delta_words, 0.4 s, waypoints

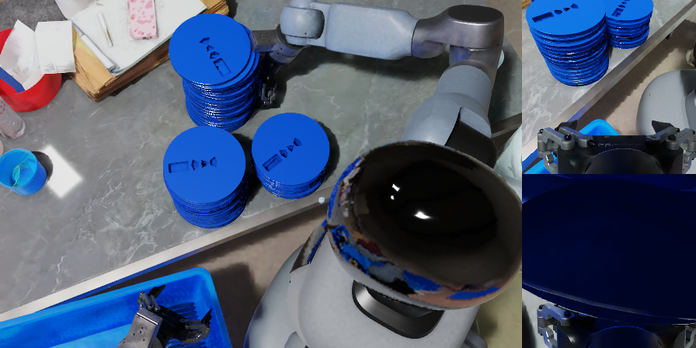R -32 1308 679, -40 91 -12, -28 0 96, 103. L -145 1155 145, 28 79 55, 90 0 -44, 103. Camera 1311, 0 94 33, 100 0 0

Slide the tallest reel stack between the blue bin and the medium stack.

R left 67 up 1 near 14 ccw 8 L right 0 tipaway 0
